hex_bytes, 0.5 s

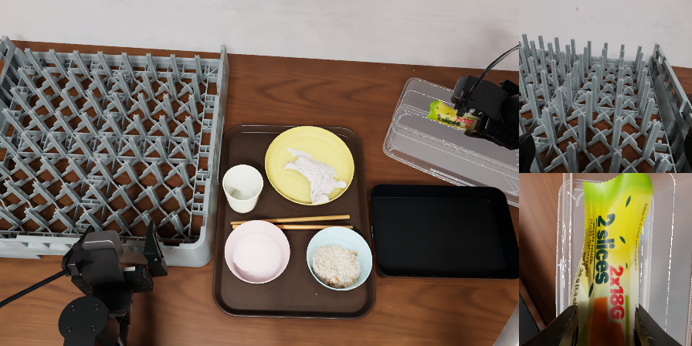R 403 689 454, -21 91 36, 40 -26 88, 31. L -208 670 240, -6 15 99, 100 -7 7, 91. Camera 846, 1 89 46, 100 -1 0

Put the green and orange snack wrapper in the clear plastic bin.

5828F177A7887BB809FFF800800800800800800000
